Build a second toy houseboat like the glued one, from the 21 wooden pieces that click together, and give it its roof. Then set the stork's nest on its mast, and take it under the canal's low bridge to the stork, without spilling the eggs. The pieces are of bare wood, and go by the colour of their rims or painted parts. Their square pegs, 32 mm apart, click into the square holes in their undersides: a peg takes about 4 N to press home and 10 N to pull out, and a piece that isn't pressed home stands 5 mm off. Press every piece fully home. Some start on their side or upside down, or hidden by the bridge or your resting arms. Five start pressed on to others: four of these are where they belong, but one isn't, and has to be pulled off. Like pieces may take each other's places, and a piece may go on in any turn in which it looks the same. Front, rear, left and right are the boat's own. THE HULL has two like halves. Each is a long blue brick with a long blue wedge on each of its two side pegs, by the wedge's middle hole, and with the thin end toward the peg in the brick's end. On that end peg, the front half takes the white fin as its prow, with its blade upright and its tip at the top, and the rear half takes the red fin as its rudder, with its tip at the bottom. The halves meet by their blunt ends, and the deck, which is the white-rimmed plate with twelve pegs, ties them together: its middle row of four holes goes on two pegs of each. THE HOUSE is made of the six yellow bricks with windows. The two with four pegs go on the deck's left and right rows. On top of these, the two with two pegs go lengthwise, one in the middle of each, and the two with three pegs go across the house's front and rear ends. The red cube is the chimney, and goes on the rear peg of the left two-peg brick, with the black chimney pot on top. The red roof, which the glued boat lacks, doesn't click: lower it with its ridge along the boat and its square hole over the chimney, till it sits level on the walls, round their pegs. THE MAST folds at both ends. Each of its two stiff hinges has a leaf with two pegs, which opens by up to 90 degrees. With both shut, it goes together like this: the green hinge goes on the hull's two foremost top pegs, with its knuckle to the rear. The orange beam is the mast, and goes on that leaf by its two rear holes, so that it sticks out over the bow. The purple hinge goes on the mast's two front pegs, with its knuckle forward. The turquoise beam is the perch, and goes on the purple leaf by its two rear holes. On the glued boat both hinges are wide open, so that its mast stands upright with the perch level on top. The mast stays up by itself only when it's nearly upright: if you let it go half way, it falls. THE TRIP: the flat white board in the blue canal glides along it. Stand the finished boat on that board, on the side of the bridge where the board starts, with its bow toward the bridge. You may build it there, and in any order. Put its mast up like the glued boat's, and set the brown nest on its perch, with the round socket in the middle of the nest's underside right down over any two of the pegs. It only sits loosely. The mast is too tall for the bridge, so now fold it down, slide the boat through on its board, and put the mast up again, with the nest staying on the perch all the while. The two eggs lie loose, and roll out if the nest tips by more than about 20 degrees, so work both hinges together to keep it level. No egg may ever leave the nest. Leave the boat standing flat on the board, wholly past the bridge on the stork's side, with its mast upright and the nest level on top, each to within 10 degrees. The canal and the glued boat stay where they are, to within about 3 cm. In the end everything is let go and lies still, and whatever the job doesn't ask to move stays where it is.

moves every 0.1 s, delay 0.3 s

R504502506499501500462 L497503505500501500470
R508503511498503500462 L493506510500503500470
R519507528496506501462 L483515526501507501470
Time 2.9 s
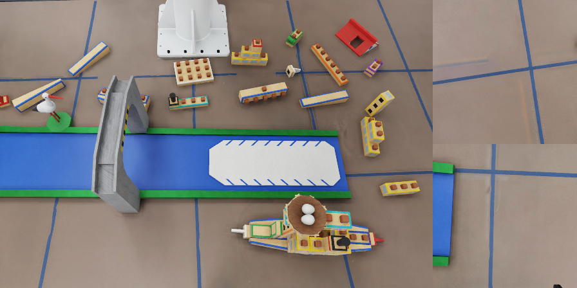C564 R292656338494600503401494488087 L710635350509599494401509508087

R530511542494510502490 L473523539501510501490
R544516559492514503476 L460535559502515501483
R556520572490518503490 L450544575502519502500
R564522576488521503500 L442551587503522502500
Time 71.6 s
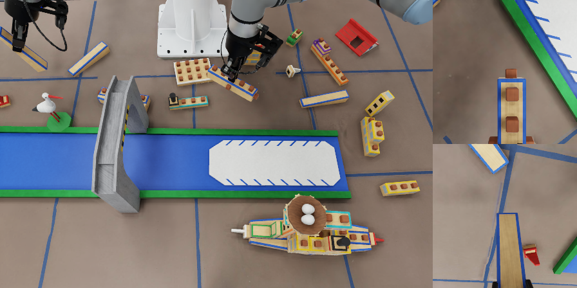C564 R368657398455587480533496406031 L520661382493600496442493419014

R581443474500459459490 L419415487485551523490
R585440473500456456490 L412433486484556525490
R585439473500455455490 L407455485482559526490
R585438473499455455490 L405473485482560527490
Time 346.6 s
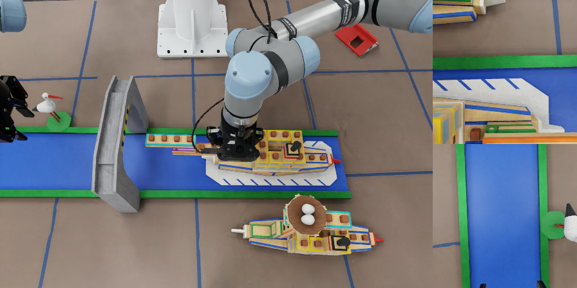C564 R400646325501600501499499600057 L521674328501600499400501501045

L502504501
L502504501
L503504501
L503504501
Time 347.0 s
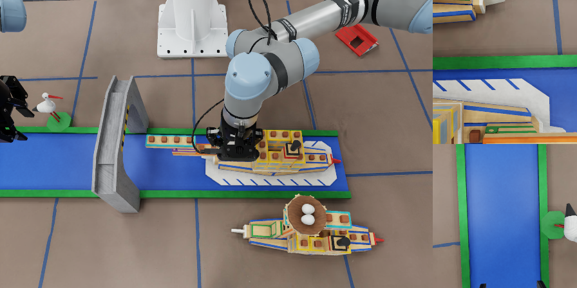C564 R400646325501600501499499600057 L521675328500600499400500501045

L502502500
L502500500
L502500500
L502501500
L502501500
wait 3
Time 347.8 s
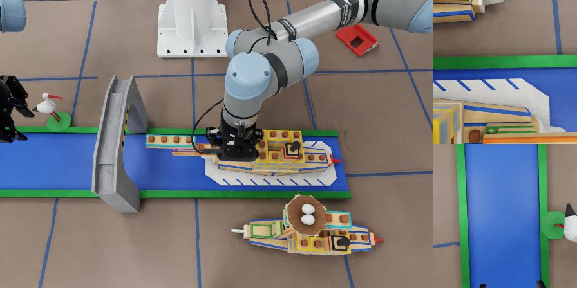C564 R400646325501600501499499600057 L521675328500600499400500501045

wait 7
L502501500501500500514
L502501500501500500506
L502501500501500500506
L502501500501500500506
L502494500
L501487499
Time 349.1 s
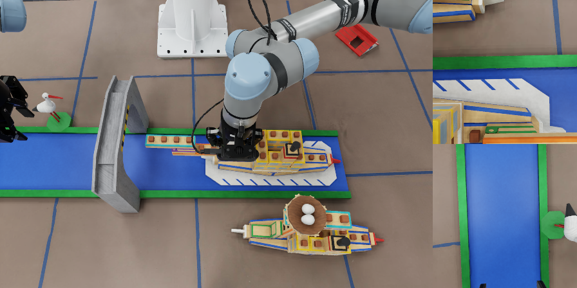C564 R400646325501600501499499600057 L521675328500600499400500501046

L503471496
L504455491500499500500
L511449474499497500500
L518447460499495500500
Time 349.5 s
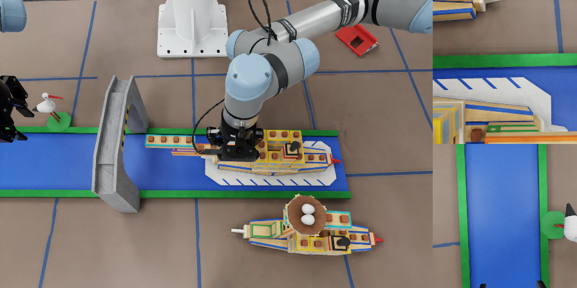C564 R400646325501600501499499600057 L521674328500600500400500501051

L531447446499492500500
L542446436500489500500
L558444442500485500500
L569440450500482500500
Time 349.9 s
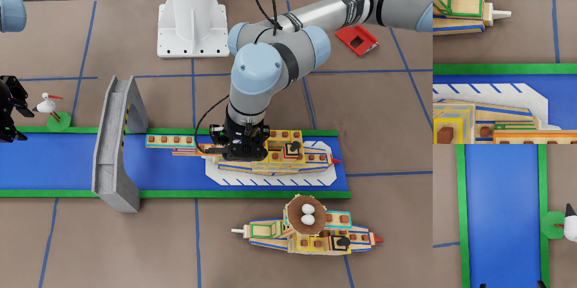C564 R400646325501600501499499600057 L523664323501600500400501499051

L573440477500480500500
L574440502500480500500
L564451526500482500500
L554460543500485500500
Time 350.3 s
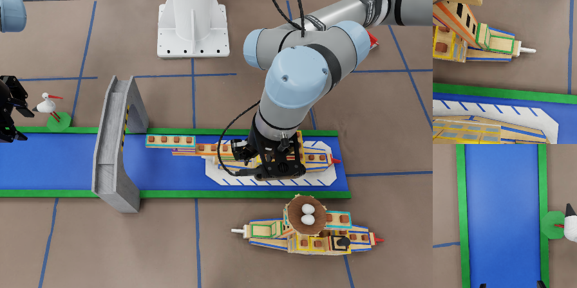C564 R400646325501600501499499600057 L536651310501600500401501488051

L538480540500489500500
L525495531500493500500
L515502519500496500500
L508504510
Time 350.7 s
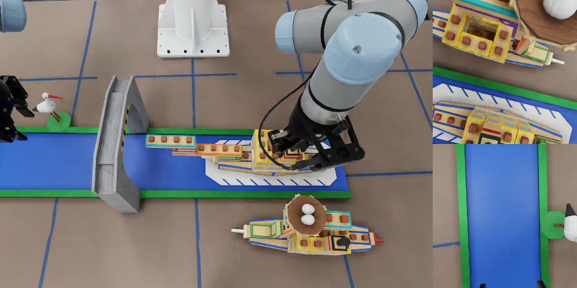C564 R400646325501600501499499600057 L551639314501600500404501473051

L504503506
L502502503
hold
hold
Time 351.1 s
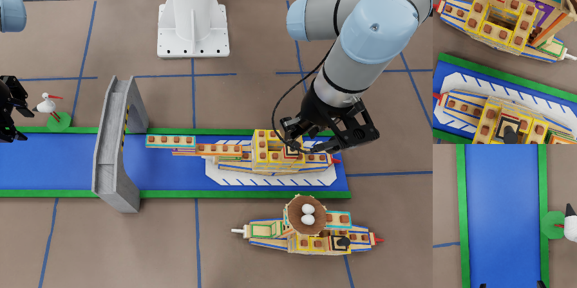C564 R400646325501600501499499600057 L556639320501600500405501468051

hold
hold
hold
hold
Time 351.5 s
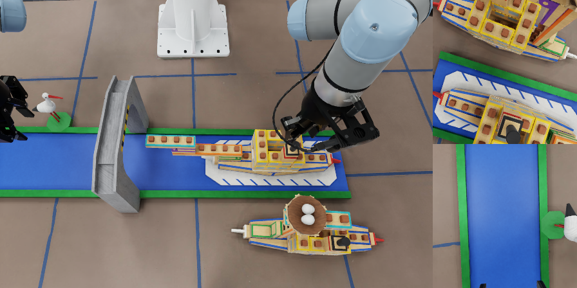C564 R400646325501600501499499600057 L556639320501600500405501468051

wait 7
L500500500500499500460
L500500500500499500460
L500500500500499500460
hold
L500500500500500500461
L500500500500500500476
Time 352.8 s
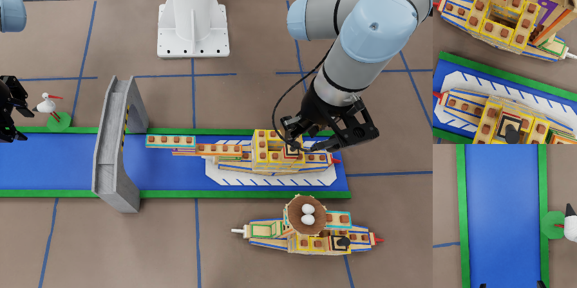C564 R400646325501600501499499600057 L556639320501600500405501468045

L500500500500500500488
L500500500500500500488
hold
hold
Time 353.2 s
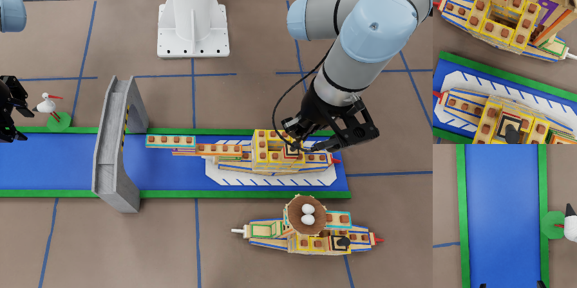C564 R400646325501600501499499600057 L556639320501600500405501468006

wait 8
L500504500
L500507499
L500515499
L500521500
L501523501
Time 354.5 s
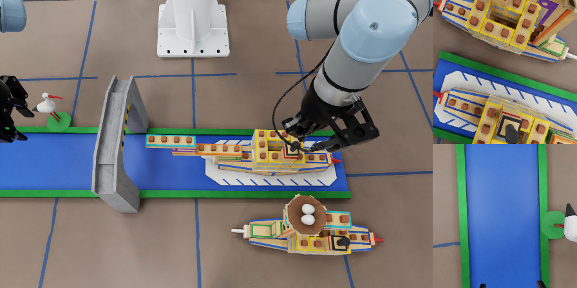C564 R400646325501600501499499600057 L556639320501600500405501468000

L501521501
L501518501
L501516501
L501512502
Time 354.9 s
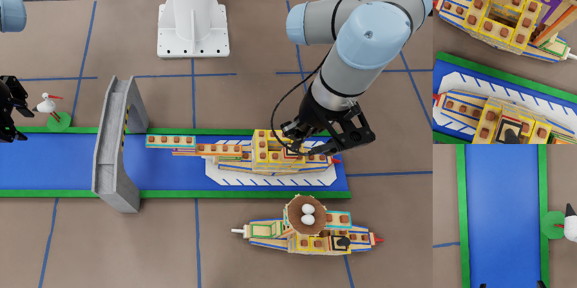C564 R400646325501600501499499600057 L556642320501600500405501468000

L501510502
L501508502
L501506502
L500505502
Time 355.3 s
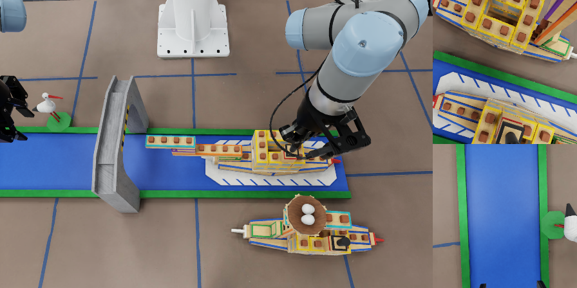C564 R400646325501600501499499600057 L556646320501600500405500468000

L500504502
L500504502
L501504502
L501504502
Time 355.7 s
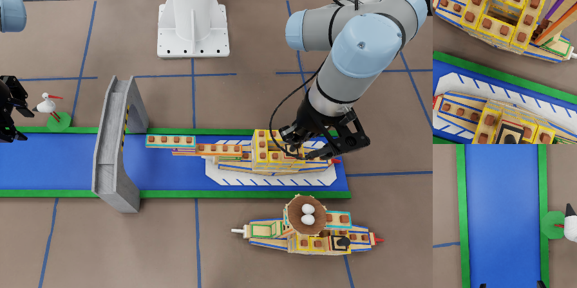C564 R400646325501600501499499600057 L556646320500600499405500468000

L501504502
L501504502
L501504502
L501504502
L501504503
L501504503
L501498502500500500534
L500491502500500500534
L504483509500500500534
L508475516499499499534
L518482534497498499521
L528493551496497498507
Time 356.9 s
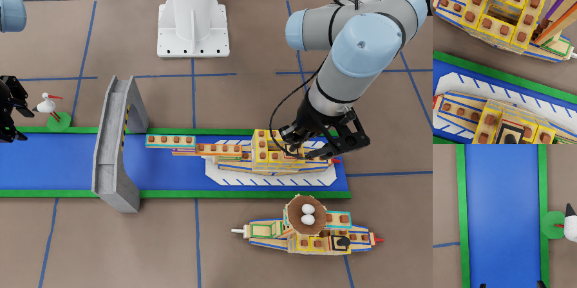C564 R400646325501600501499499600057 L556646320501600500405500468006

L540506572494496497500
L548516589493496496500
L554522601491495496500
L557524607491495495500
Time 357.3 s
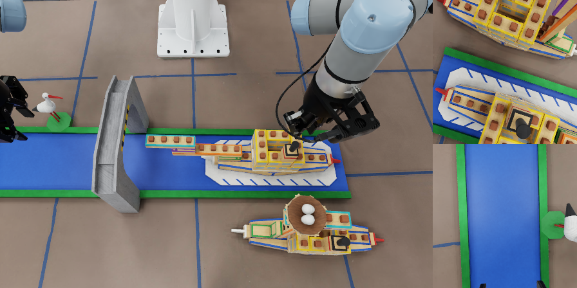C564 R400646325501600501499499600057 L560641327501600497406501467034

L559524611490495495500
L560524612490494495500
L560523612490494496500
L559523612490494496500
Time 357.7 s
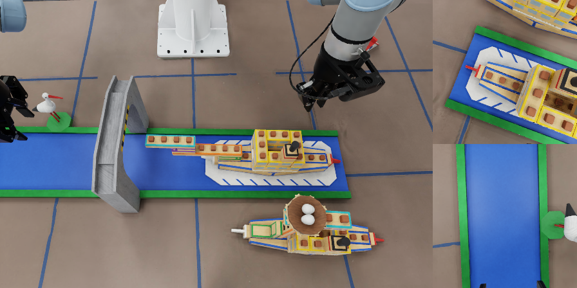C564 R400646325501600501499499600057 L572647349506599491407502463034

L558522609490495496500
L557521607490495496500
L555519602491495496500
L553518598491495497500
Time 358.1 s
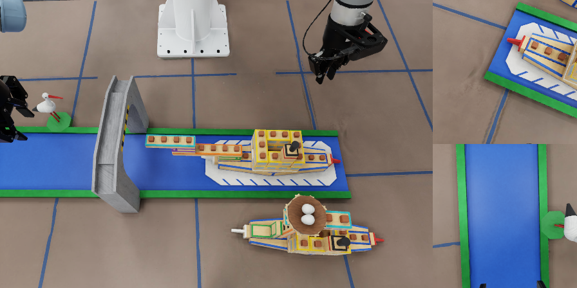C564 R400646325501600501499499600057 L586653377511598483409503458034

L549516591492496497500
L546515585492496497500
L542514578493496497500
L539513572493497498500
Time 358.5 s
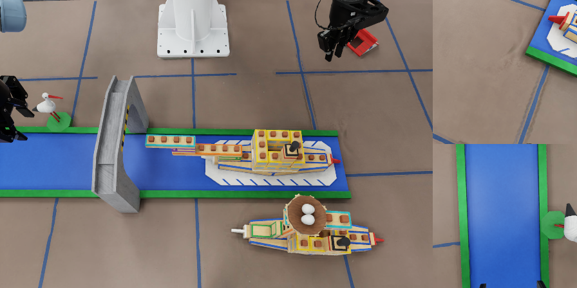C564 R400646325501600501499499600057 L599659402515596476411503454034

L536513567494497498500
L534512564494497498500
L533512563494498498500
L533513562494498498500
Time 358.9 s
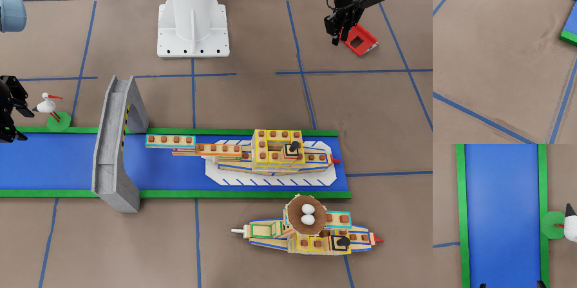C564 R400646325501600501499499600057 L610664422519594471413503451034

L534514564494498498500
L535514566494498498500
L539516572493497498500
L543517578492497498500
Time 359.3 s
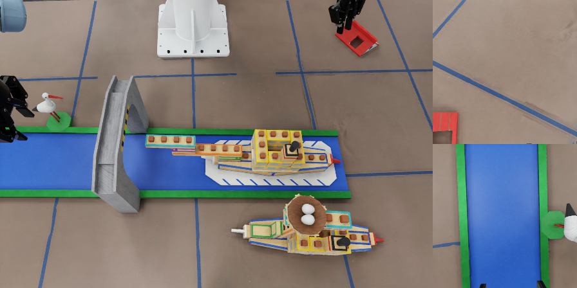C564 R400646325501600501499499600057 L619667440523592467415503448034

L543517578492497498500
L541516576492497498500
L534513562494497499500
L526509548495498499500
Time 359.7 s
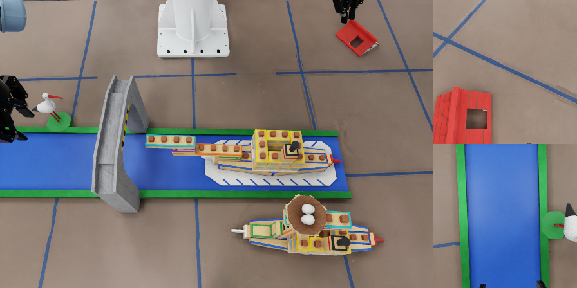C564 R400646325501600501499499600057 L627671456526589464416502446034

L517506531497499499500
L511503519
L506502510
L503501505
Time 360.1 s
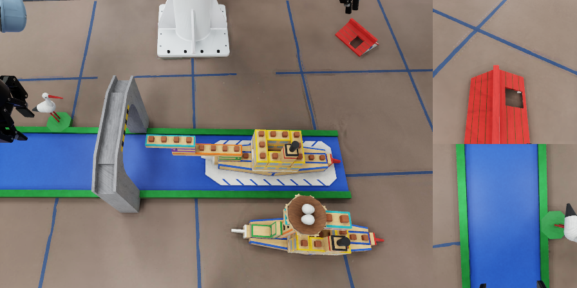C564 R400646325501600501499499600057 L635675471528587459417501444034

L502500503
hold
hold
hold
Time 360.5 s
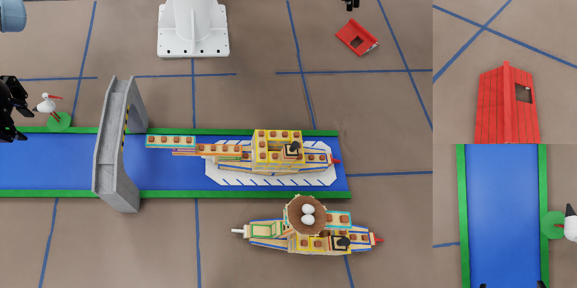C564 R400646325501600501499499600057 L637675475529586458417500444034

hold
L504503495
L507505490
L514511480
L519516470500499500500
L520522469
